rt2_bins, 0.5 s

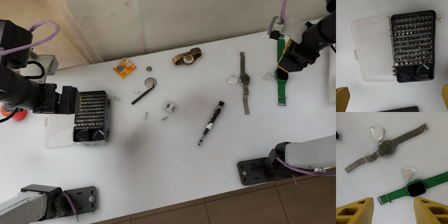R 277 -361 162, 14 19 -97, 79 -61 0, 41. L 232 249 182, 16 -2 -99, -18 -98 -1, 94. Camera 7 2 689, 30 -5 -95, -16 -99 0

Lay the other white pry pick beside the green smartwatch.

0 128 128 129 129 127 127 148 128 128 128 128 128 128 0
